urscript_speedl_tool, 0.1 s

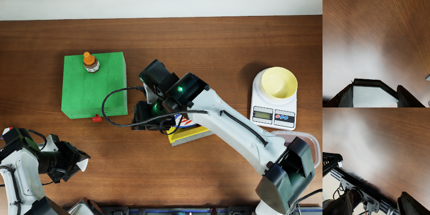R -65 722 217, -52 84 -13, 83 54 13, 42. L -253 818 136, 42 89 17, 54 -40 74, 45. Camera 906, -1 94 35, 100 1 0

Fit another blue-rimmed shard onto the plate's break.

speedl(in_tool([0.000, -0.008, -0.001, 0.00, 0.00, 0.00]), a=5) # right
rq_move(143) # right
speedl(in_tool([-0.158, 0.165, 0.114, -0.14, -0.95, -1.16]), a=5) # left
rq_move(152) # left
